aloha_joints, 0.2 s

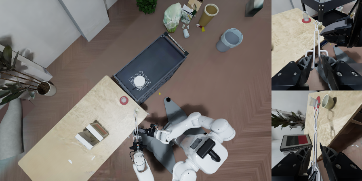R joints -71 -88 20 -95 96 -38 -43, 385 220 105, 75 46 -47, -37 -30 -88, 22. L joints 151 -20 -127 -121 -49 32 -24, 334 298 111, 47 -39 -79, -63 -78 1, 22. Camera 493 166 1544, 12 -12 -99, -71 -71 0
[2.642, -0.350, -2.222, -2.105, -0.851, 0.556, -0.415, 0.29, -1.248, -1.539, 0.340, -1.662, 1.671, -0.663, -0.747, 0.28]

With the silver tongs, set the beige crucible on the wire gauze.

[2.642, -0.352, -2.218, -2.104, -0.852, 0.555, -0.409, 0.00, -1.248, -1.539, 0.340, -1.662, 1.671, -0.663, -0.747, 0.28]
